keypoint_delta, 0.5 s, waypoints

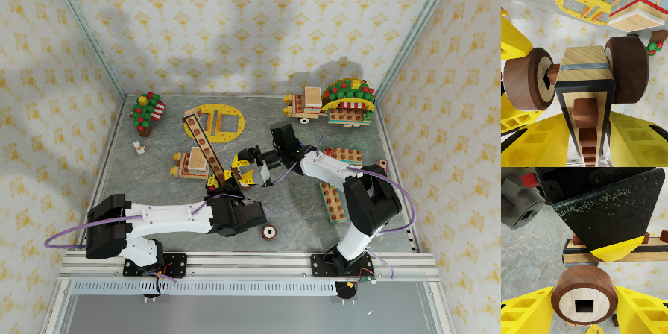R -32 763 415, -93 25 -25, -34 -84 42, 51. L -84 739 386, -20 22 96, -93 27 -25, 31. Camera 954, 1 87 49, 100 -1 0

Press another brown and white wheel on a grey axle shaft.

R500500500486464518514535483 L498500500527486508470503492
